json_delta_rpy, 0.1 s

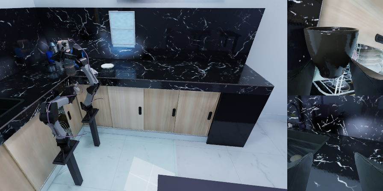R 175 -175 272, 88 34 32, 35 -94 3, 73. L 167 -155 -108, 65 -71 -27, -56 -21 -80, 59. Camera -712 956 649, 10 -85 -52, -99 -12 0

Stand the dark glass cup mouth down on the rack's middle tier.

{"right": {"position": {"x": 0.2, "y": -1.3, "z": -1.2}, "rotation": {"roll": 0.2, "pitch": 0.4, "yaw": -0.5}, "grip": 0.83}, "left": {"position": {"x": 0.6, "y": 1.4, "z": -2.0}, "rotation": {"roll": 0.6, "pitch": -0.2, "yaw": 0.3}, "grip": 0.22}}
